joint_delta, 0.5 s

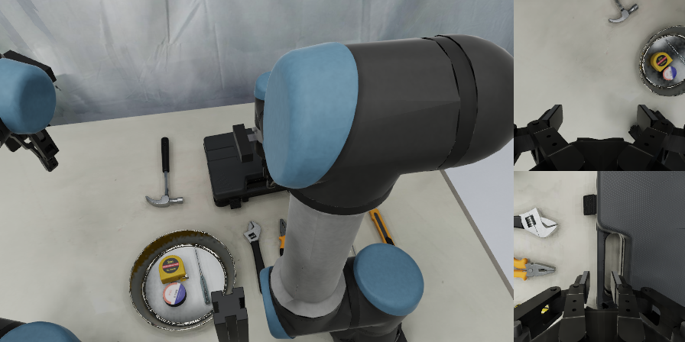R joints -185 -89 140 -140 -90 -96, 364 -176 85, -1 1 -100, 100 1 -1, 26. L joints -205 -116 116 -88 -90 18, 328 272 336, -3 1 -100, -68 -73 1, 85. Camera -200 -3 883, 59 -15 -80, -23 -97 1

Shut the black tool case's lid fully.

R500362401734500500499
